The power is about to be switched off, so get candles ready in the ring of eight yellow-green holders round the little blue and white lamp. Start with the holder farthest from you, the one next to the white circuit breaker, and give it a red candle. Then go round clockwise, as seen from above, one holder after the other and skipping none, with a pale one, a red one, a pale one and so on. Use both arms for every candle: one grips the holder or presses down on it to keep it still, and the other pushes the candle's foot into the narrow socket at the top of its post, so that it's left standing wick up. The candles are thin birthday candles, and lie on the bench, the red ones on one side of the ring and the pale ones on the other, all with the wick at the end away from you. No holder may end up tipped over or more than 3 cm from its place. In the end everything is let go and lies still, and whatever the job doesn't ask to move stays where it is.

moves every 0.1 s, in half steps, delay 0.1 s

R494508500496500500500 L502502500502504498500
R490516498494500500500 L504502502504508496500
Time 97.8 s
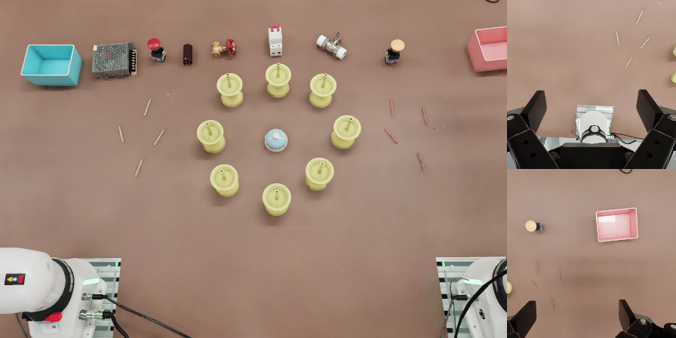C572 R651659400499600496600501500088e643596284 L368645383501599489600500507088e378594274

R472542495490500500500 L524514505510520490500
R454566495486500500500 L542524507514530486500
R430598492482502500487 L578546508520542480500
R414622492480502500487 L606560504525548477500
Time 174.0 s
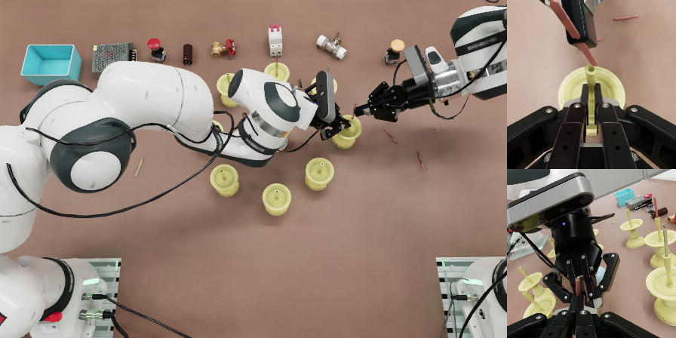C572 R561729363409540486502538593003e635605303 L559745362579561500500500400007e431641312

R500496498 L496508498
L496508498
R500498498 L496508498
R500500498 L496508498
R500504498 L496508498
R500506498 L496508498
R500508498 L496508498
R500512498 L496508498
R500512498 L496508498
R502514498 L496508498
R502514500 L496508498
R502516502 L496508498
R502516502 L496508498
R500516502 L496508498
R500516504 L496508498
R500516504 L496508498
R500516506 L496508498
R500512506 L496508498
R500510506 L496508498
R500510504 L496508498
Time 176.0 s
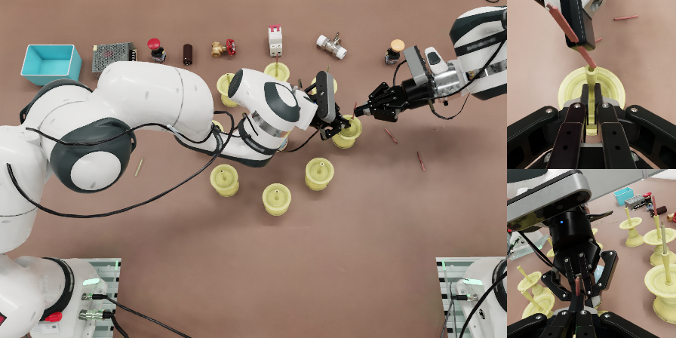C572 R561730363409540486502538592003e635606304 L559745362579561500500500400007e431641312

R500510502 L496508498
R500510502 L496508498
R500510502 L496508498
R500510500 L496508498
R502508500 L496508498
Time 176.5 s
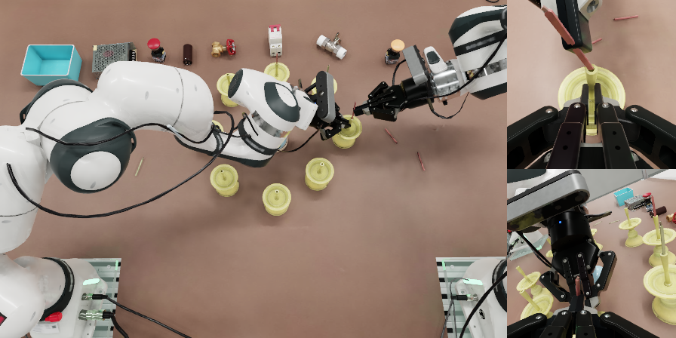C572 R561731364409539485502538592003e635606305 L559745362579561500500500400007e431641312

R502506500 L496508498
R502504500 L496508498
R502504500 L496508498
L496508498
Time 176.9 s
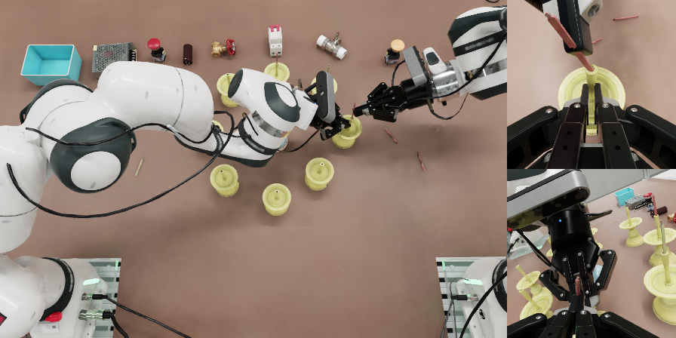C572 R561731364409539485501538593003e635607305 L559745362579561500500500400007e431641312

L496508498
L496508498
L496508496
R502502498510500500497 L496508496
R502504496520500500497 L496508498
R502504494528502501497 L496508496
R502506492534504499497 L496508496
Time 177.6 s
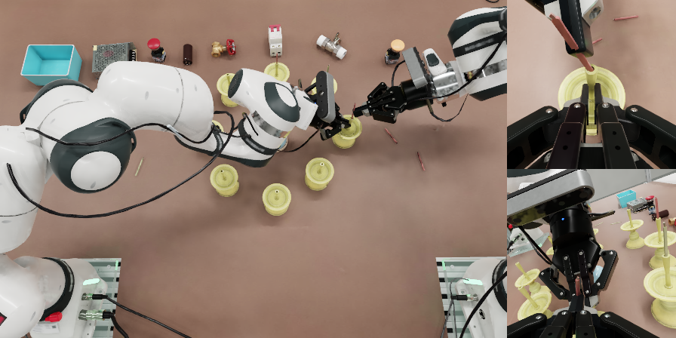C572 R561732364409539486499532595003e635607305 L559745362579561500500500400007e431641312

R502506488536504495497 L496508496
R502506486538504493497 L496508496
R502508484540504491497 L496508494
R502506484540504491497 L496508494
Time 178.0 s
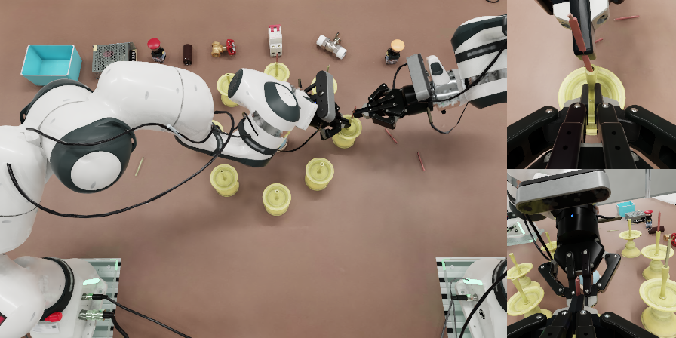C572 R561733363408538493499515599003e635606304 L559745363579561500500500400007e431641312

R502506486528504491497 L496508494
R502506488516504490497 L496508494
R502504490508502490497 L496508494
R502504490504502492497 L496508494
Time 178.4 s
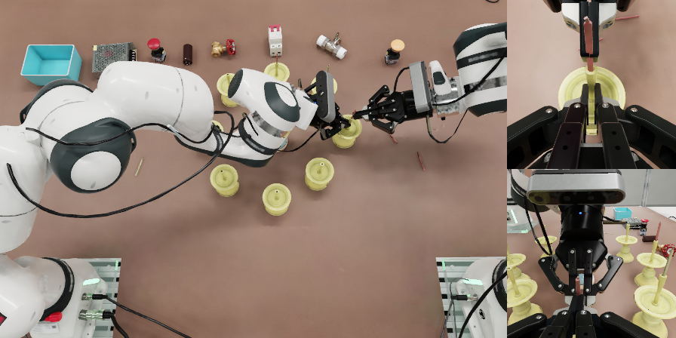C572 R561733363408539499500502600003e635604302 L559745363579561500500500400007e431641312

R502504490502502492497 L496508494
R502504490502504492497 L496508494
R502504490502504492497 L496508494
R502504490502504492497 L496508494
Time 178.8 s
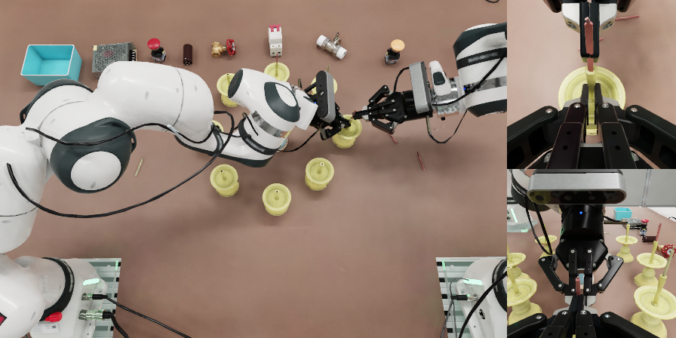C572 R561733363408539499500501600003e634604301 L559745363579561500500500400007e431641312

R502504490502502492497 L496508494
R502504490502502492497 L496508494
R502504490502502492497 L496508494
R502504490502502492497 L496508494
R502504490502502492497 L496508494
R502504490500502492497 L496508494
R502504490500502492497 L496508494
R502502494500502492497 L498506496
R500500496500502492497 L500502498
R500500496500502492529 L500502498498500500524
R500500496500502492529 L500502498498500500524
